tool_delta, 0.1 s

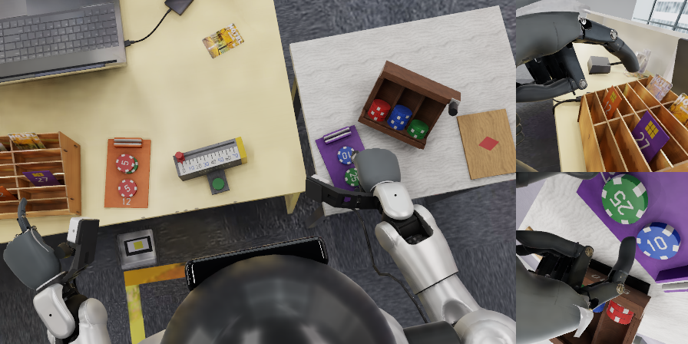R 214 1222 192, 2 100 2, -6 -2 100, 54, tips 47 98 117, 43 157 125, 16 103 60, 2 115 66, -20 114 63. L -394 1082 91, -7 71 70, 69 54 -48, 94, tips 61 -65 112, 48 -190 108, 21 -111 51, 1 -118 56, -19 -119 54. Camera 1260, 0 99 16, 100 0 0

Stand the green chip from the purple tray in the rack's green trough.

R502499512500500499491t500503498i500497500
